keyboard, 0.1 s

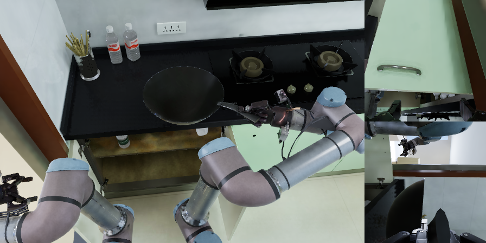R 213 839 668, -98 0 20, 0 -100 1, 17. L -577 1082 476, 78 47 42, -47 0 88, 87. Camera 1083, 0 80 59, 100 0 0

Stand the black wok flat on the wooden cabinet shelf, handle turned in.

R> a3 f1 s4 q1 x16
